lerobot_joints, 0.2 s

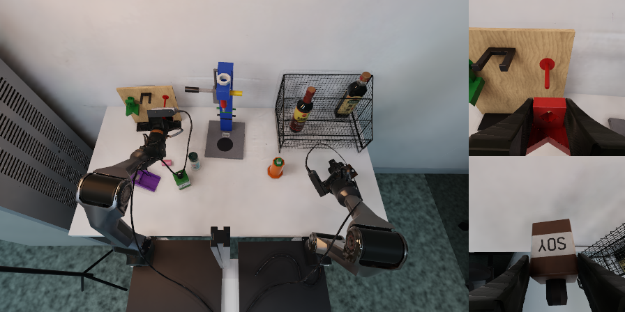R joints -8 74 -25 -62 28 -69, 246 -418 110, 42 -48 -77, 87 45 19, 50. L joints -11 98 -47 -25 -27 14, 467 252 181, 93 5 -38, 5 -100 -1, 30. Camera -110 0 965, 46 -2 -89, 0 -100 2
{"right_j1.pos": -8.2, "right_j2.pos": 74.2, "right_j3.pos": -24.6, "right_j4.pos": -62.4, "right_j5.pos": 28.1, "right_j6.pos": -69.0, "right_grip.pos": 50, "left_j1.pos": -11.0, "left_j2.pos": 98.4, "left_j3.pos": -46.9, "left_j4.pos": -24.5, "left_j5.pos": -27.4, "left_j6.pos": 14.3, "left_grip.pos": 30}

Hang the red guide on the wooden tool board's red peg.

{"right_j1.pos": -7.5, "right_j2.pos": 78.2, "right_j3.pos": -26.7, "right_j4.pos": -62.1, "right_j5.pos": 33.1, "right_j6.pos": -69.9, "right_grip.pos": 40, "left_j1.pos": -11.0, "left_j2.pos": 98.4, "left_j3.pos": -46.9, "left_j4.pos": -24.5, "left_j5.pos": -27.4, "left_j6.pos": 14.3, "left_grip.pos": 16}
